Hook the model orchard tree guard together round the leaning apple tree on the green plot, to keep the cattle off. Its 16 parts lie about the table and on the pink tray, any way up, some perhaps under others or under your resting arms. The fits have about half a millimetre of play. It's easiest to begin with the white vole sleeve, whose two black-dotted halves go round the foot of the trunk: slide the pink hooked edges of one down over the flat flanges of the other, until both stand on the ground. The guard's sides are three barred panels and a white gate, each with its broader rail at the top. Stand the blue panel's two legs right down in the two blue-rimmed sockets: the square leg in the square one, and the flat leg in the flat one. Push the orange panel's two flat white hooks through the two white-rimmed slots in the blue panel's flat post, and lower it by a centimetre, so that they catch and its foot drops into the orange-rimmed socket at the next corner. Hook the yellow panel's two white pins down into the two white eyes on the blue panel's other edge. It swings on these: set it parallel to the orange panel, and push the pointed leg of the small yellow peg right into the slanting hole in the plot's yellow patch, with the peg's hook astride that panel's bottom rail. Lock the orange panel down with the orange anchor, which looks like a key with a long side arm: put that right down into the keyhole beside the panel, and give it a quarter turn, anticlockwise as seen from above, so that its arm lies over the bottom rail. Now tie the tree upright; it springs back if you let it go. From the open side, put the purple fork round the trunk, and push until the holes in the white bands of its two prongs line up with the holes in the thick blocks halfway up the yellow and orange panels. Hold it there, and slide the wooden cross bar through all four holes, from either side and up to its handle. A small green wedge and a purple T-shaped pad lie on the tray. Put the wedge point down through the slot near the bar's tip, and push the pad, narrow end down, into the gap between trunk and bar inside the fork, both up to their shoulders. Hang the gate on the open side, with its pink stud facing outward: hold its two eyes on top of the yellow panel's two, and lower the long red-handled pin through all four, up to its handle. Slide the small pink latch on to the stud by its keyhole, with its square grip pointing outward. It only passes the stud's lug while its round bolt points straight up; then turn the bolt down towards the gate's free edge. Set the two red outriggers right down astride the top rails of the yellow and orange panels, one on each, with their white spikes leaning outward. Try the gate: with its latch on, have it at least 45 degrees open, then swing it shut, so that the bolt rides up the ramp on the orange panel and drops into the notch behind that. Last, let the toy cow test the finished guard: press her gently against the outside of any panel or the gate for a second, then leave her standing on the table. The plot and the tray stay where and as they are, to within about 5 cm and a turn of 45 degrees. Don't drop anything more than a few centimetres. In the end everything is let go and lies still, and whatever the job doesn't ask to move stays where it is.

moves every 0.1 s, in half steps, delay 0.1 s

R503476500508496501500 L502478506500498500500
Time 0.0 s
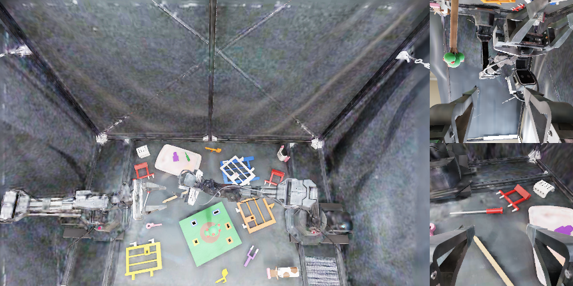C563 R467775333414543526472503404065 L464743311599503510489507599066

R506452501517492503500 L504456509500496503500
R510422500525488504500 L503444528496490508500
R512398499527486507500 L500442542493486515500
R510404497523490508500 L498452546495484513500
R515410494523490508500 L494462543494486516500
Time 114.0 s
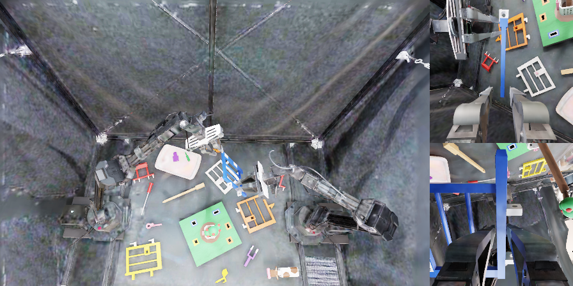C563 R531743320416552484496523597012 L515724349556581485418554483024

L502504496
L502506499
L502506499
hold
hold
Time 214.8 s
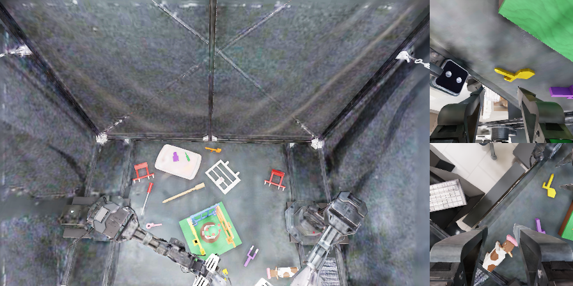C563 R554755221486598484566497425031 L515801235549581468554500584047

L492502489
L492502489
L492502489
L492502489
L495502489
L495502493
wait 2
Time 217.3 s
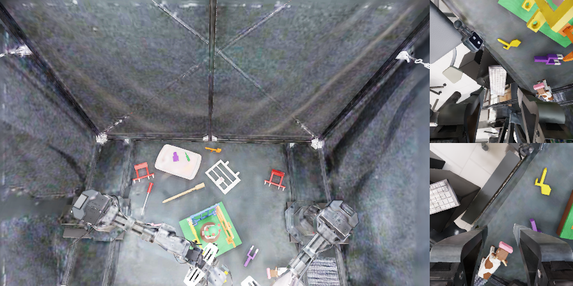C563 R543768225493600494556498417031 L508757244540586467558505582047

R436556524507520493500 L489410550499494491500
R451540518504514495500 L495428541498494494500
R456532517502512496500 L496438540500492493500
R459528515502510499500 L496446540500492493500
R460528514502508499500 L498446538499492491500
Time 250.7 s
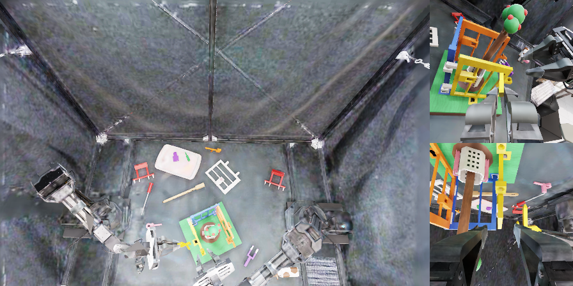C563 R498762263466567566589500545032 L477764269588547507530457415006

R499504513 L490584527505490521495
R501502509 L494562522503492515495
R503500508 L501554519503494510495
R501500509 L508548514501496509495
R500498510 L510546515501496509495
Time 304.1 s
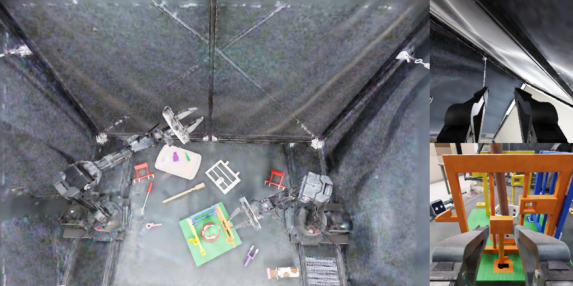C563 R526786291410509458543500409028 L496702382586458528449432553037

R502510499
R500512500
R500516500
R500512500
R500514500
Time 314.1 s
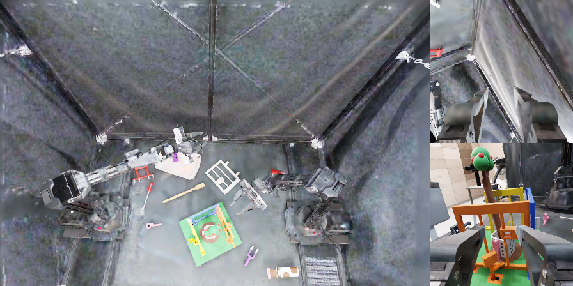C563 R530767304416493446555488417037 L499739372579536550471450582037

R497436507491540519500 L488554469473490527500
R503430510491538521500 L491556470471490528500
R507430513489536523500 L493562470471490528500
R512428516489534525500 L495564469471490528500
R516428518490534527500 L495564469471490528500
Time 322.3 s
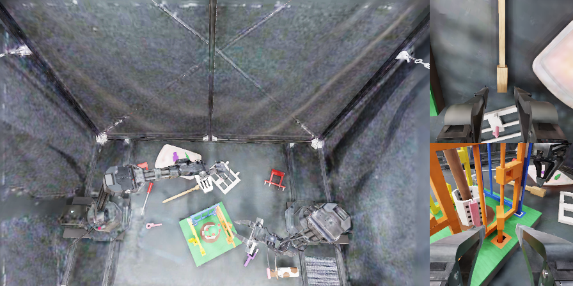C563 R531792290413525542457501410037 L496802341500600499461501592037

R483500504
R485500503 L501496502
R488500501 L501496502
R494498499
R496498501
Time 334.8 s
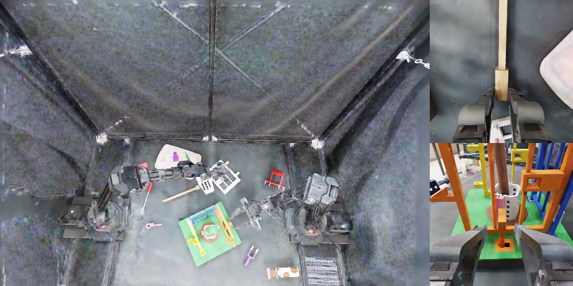C563 R529792291412525460541500409032 L497810341500600499460501592016

R553478536504502499500 L487424489497494502490
R550472538508502497500 L486406480493490500490
R541474530508502497500 L488412479493488500490
R519492526517504493500 L475430469489484505490
R501506522526504491500 L461444456486480508490
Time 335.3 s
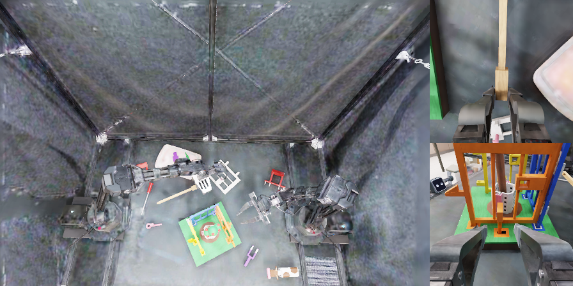C563 R538787298412528463540505409032 L490798337493599493454503589016

R493508517525504490500 L463456458486482508490
R486508518527506490500 L453466452484482512490
R476504522530508491500 L449470446483480514490
R475500523527506493500 L453472452485482513490
R474496521527508493500 L451474449484482516490
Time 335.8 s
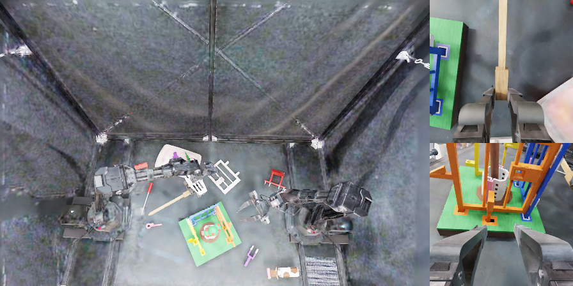C563 R537789301414543473538520410032 L480792327485597479440508580016

R471492525530510493500 L446472442483480517490
R474492519527508493500 L452474451486484515490
R474484519527510493500 L453474448486482515490
R474480519529512492500 L448476441483480517490
R476480515524510493500 L456476445486484515490
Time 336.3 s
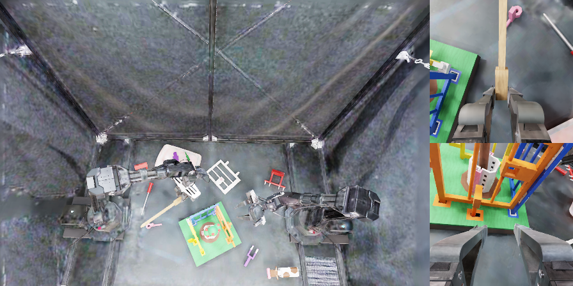C563 R534789305416554489535536414032 L469789316476590465427508568016

R482476506523510491500 L456476443484484516490
R485472503525512487500 L452474436483480517490
R487472499520510490500 L458478441484484516490
R493472490518508487500 L460476440484482516490
R501470487517510483500 L457474433481478518490
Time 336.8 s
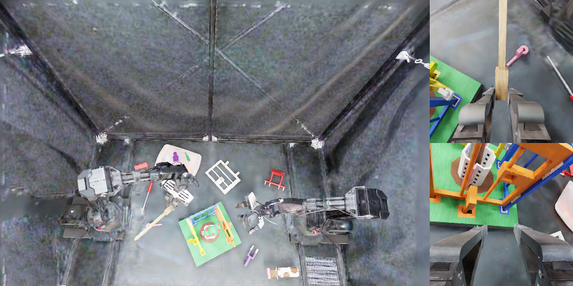C563 R533786305422562503534547418032 L461785306472583452418505557016

R500474486514508485500 L466478443486484515490
R506474474509506481500 L466478438484482516490
R513472466511506475500 L462476429481476518490
R508476470507504483500 L472480447485482513490
R514476461506502478500 L475480444485480513490
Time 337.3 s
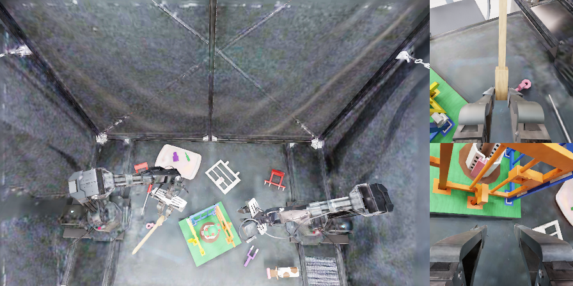C563 R537783299434574513539549422032 L453781294472573438409500541016

R522476452508500470500 L472478434483474517490
R528474436508496463500 L474478425481470521490
R528478429508494460500 L476480426479468522490
R525482428507494458500 L480480428479468522490
R519480427508492460500 L482482430477468524490
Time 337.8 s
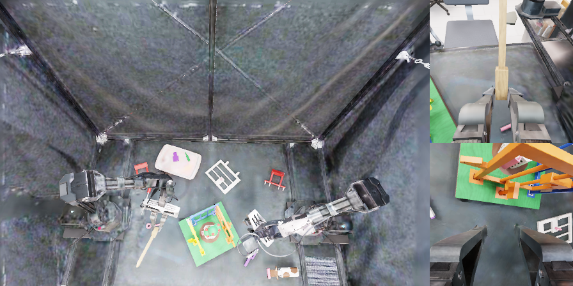C563 R544780288455588518553542426032 L449777281478561424402490520016

R510486424508492460500 L482482430477470526490
R503490422508490460500 L481484432475472527490
R490502421508490460500 L481484435474476529490
R479510419509492461500 L480484438473478531490
R479506444507494475500 L486488456482486523490
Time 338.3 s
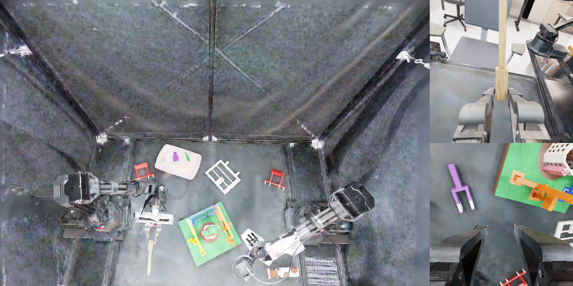C563 R547780272484596522569526432032 L445773268487544411404473501016

R483514446505494477500 L488490462482488520490
R482518444505494477500 L489490464482486523490
R482520444505494477500 L486490463482488523490
R485518452503494480500 L488492467484490522490
R489516461502494486500 L490494473486492518490
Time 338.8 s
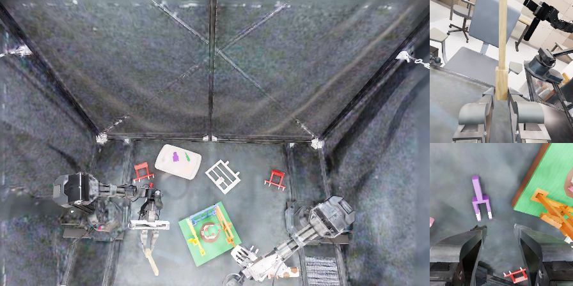C563 R545786260505596527576514437032 L443771260492531405409459494016

R491512467502494489500 L490496480488494518490
R490508473501494492500 L493498483490496514490
R491504477500496493500 L491498484492498513490
R490502480501496494500 L491500484492498513490
R492502481499496496500 L492500486492498513490
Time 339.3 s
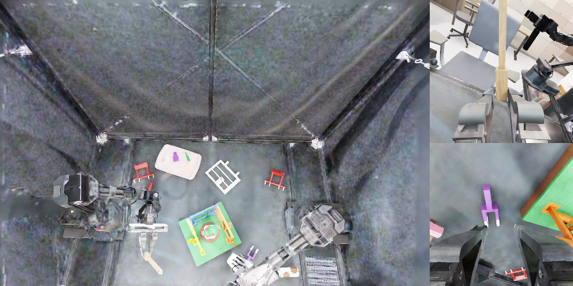C563 R544790256512595529578509439032 L443770258495526404412453492016

R493502480499496496500 L493500487492498513490
R493500480499496496500 L492500486492498513490
R493496483 L492500489493500510490
R493494487 L493500490494500509490
R491492491 L493500493496502508490
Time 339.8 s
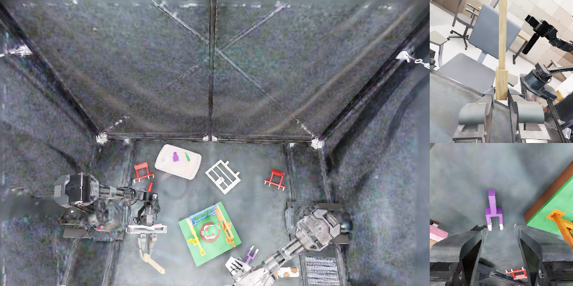C563 R544792254515594530579506440032 L443770257496523403414450492016

R493490493 L494502495497500507490
R491488491 L493502493497502507490
R491488491 L493500493497502507490
R491490491 L493500493497502507490
R491490491 L494500495497502507490
R491490491 L494500495496502505490
R493490493 L495500493496502505490
R493490493 L493500493496502505490
R493490493 L495500493496502505490
R493490493 L495500493496502505490
R493490493 L495500493496502505490
R493490493 L495500493496502505490
R493490493 L495500493496502505490
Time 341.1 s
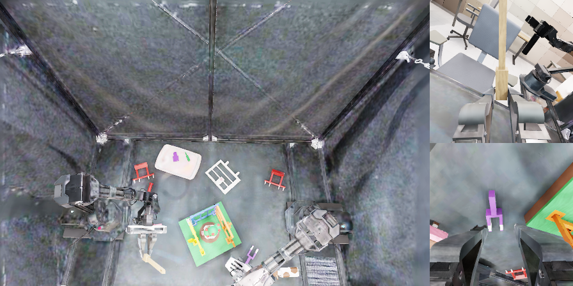C563 R544792253515594530580506440032 L443770257496523403414449492016

R495492493 L494500495
R498494497 L496500498
R499496498
R499496498
R499496498
R499496498
R499496498
R499496498
R499496498
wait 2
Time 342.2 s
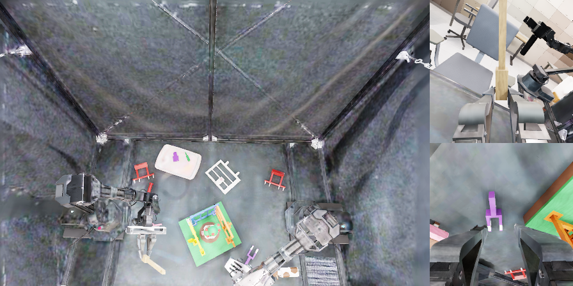C563 R543791253515594530580506440032 L442770256494521402415447493016

R502518496502500496500 L497500492495496506490
R504538492501498492500 L497498485492492513490
R509556489502498486500 L494496482490492517490
R513562491504498485500 L494496482490492517490
R510544493503498490500 L494494477485488523490
R505522497 L493494473479486530490
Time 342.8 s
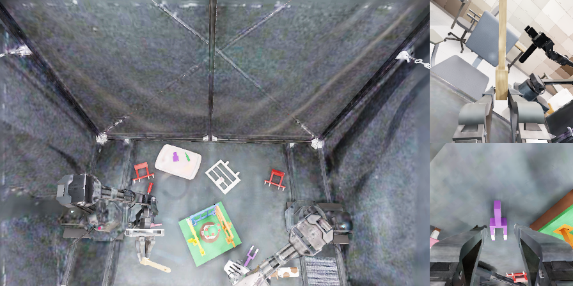C563 R545799251521593531581502441032 L441769253499514401422438492016

R503508500 L493496473477484534490
R503506500 L493496476478484535490
R503506500 L494500477480482537490
R500506500 L493502480482482537490
R503506500 L494506485482482537490
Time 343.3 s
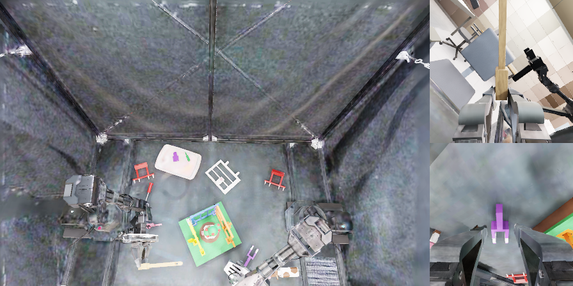C563 R545800251521592532581501442032 L440769248510500401442419494016

R503506500 L495510489484482539490
R503506500 L495516496486480539490
R503506500 L494518499488480538490
R503506500 L493522505491478539490
R501506502 L489526508491478539490
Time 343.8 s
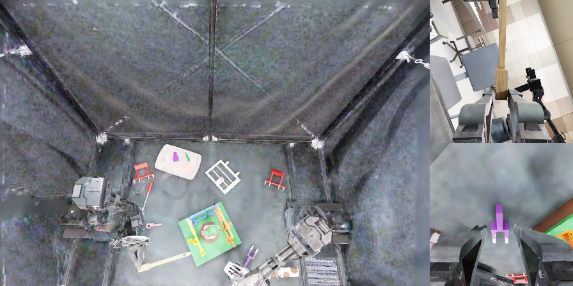C563 R545800251521592532581501442032 L440771247527494404468405497016

R501504502 L484532516492478540490
L485532520495480538490
L487522517497486527490
L488514518497490517490
L484510519498494511490
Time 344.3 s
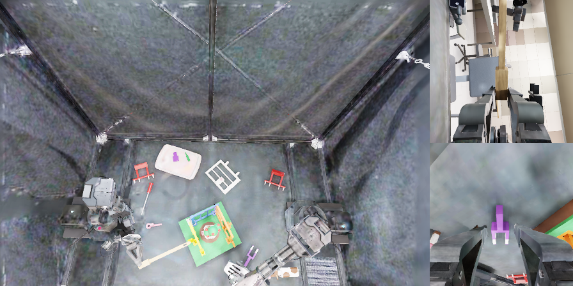C563 R545801251521592532581501442032 L438777250542499409493400498016

L484508519499496508490
L484504516497498507490
L483504514497498507490
L485504513499498506490
L482504513499498506490
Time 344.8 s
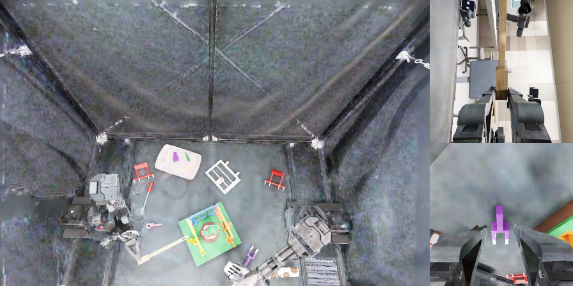C563 R545801251522592532581501442032 L437779254546500411499400499016

L484504509
L488502504
L489500498
L490500497
L490500497
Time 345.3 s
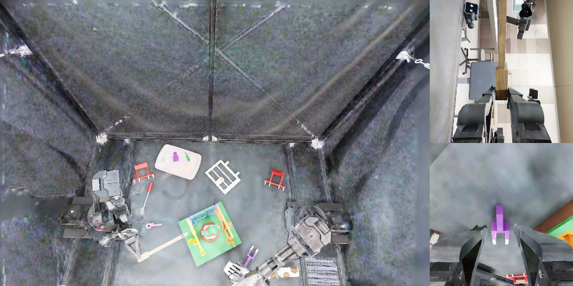C563 R545801251522592532581501442032 L436779256547501412500400499016

L490498497
L490498497
L490498497
L490498497
L490498497
L490498497
L490498497
L492498499
L494500499
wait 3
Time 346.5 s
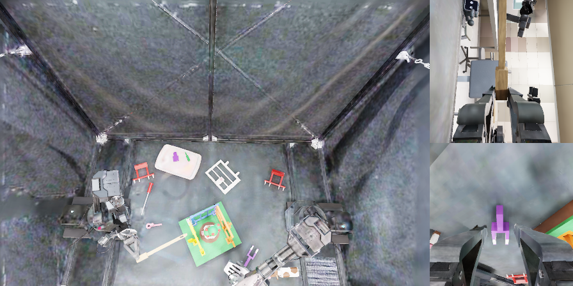C563 R545801251522592532581501442032 L435779255546501411500400499016

R502506503
R502512503
R505512504
R505512507
R505514507
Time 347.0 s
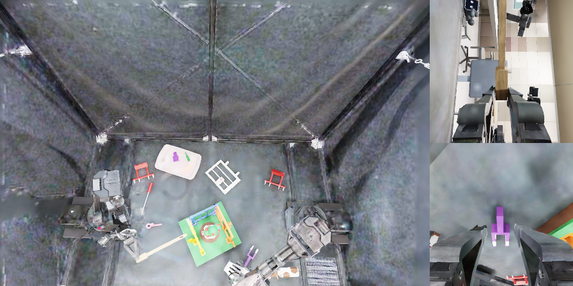C563 R545802251521592532581501442032 L435779255546501411501400499016

R503512505
R505514507
R506516508
R503514508
R503514508
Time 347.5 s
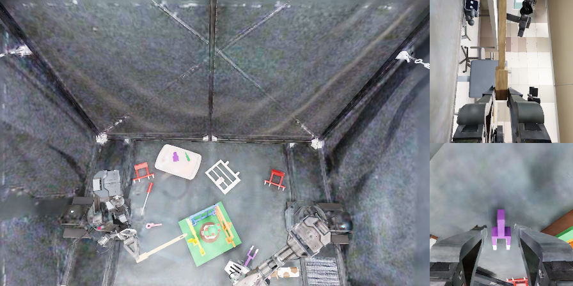C563 R546805251521592531582501442032 L435779255546501411501400499016

R503516508
R504512509
R503512508
R503514510
R503514510
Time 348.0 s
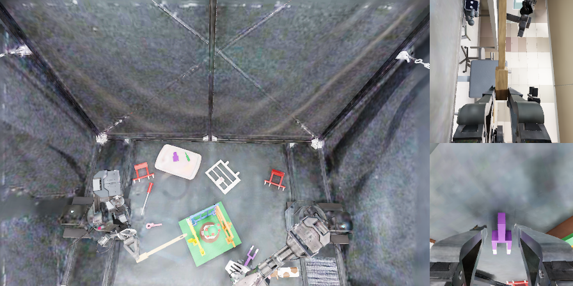C563 R547807252521593531582501443032 L435779255546501411501400499016

R503514510
R503510508
R502504506
R502504506
R502502506
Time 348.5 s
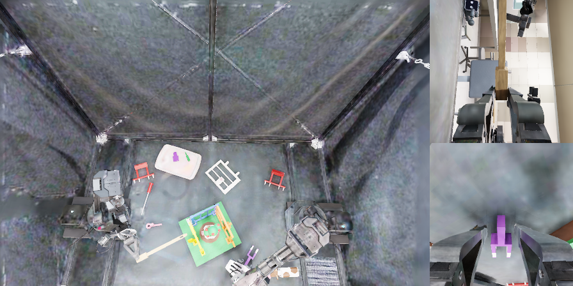C563 R547809253521592531582501443032 L435779255546501411501400499016

R502502506
R499502506
R499502506
R499502506
R499502506
R499502506
R499502506
R499502506
R501502504
hold
R501500502500500500468
R500500500500500500468
R500500500500500500481
